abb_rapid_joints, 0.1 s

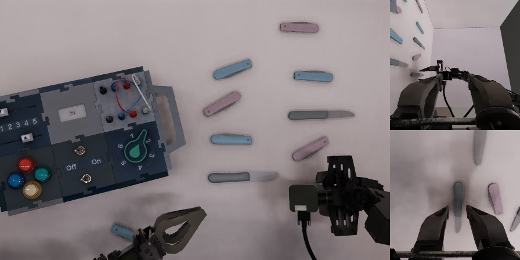R joints -18 9 55 -4 24 -103, 230 -366 28, 2 -1 -100, 100 -1 2, 36. L joints -59 22 60 1 -83 91, 216 -77 194, 50 -87 0, 0 0 100, 44. Camera 301 -4 844, 8 -11 -99, -4 -99 11
T_ROB_R: MoveAbsJ [-18.1,8.5,55.1,-3.7,24.4,-103.5], vmax, fine, tool0;
T_ROB_R: g_MoveTo 35.7;
T_ROB_L: MoveAbsJ [-59.4,21.9,60.3,0.9,-83.0,90.5], vmax, fine, tool0;
T_ROB_L: g_MoveTo 44.1;

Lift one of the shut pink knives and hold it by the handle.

T_ROB_R: MoveAbsJ [-17.5,2.4,52.2,-2.9,34.0,-110.2], vmax, fine, tool0;
T_ROB_R: g_MoveTo 38.5;
T_ROB_L: g_MoveTo 44.2;
